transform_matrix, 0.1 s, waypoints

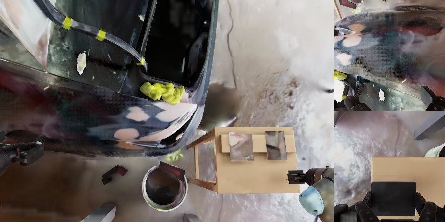R 382 -589 940, 0 0 -100, -13 99 0, 69. L 375 358 1380, 50 0 -87, -1 100 -1, 87. Camera 339 38 2003, 23 -3 -97, 12 -99 6
right matrix: -0.991 -0.130 -0.001 0.382 -0.130 0.991 0.000 -0.589 0.001 0.000 -1.000 0.940; gripper: 0.069
left matrix: -0.866 -0.006 0.500 0.375 -0.009 1.000 -0.004 0.358 -0.500 -0.008 -0.866 1.380; gripper: 0.087

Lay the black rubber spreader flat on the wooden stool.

right matrix: -0.991 -0.132 -0.004 0.382 -0.132 0.991 0.001 -0.589 0.004 0.002 -1.000 0.896; gripper: 0.028
